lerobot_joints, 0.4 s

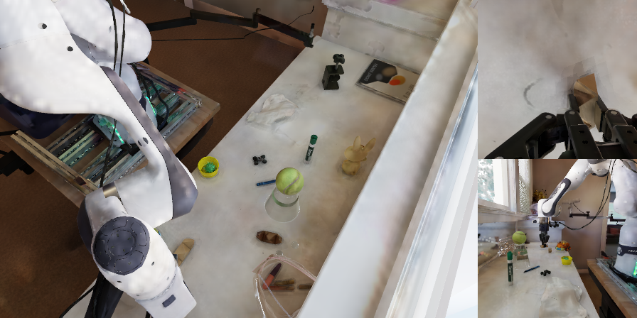R joints -59 23 24 -122 -15 143 -55, 466 -324 27, -1 2 -100, -52 86 2, 21. Camera 665 -355 745, -33 47 -82, 82 57 0
{"j1.pos": -59.2, "j2.pos": 23.5, "j3.pos": 24.2, "j4.pos": -122.4, "j5.pos": -15.0, "j6.pos": 142.9, "j7.pos": -55.1, "grip.pos": 24}

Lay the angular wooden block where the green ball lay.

{"j1.pos": -57.9, "j2.pos": 25.2, "j3.pos": 22.9, "j4.pos": -121.2, "j5.pos": -16.9, "j6.pos": 144.3, "j7.pos": -53.0, "grip.pos": 50}
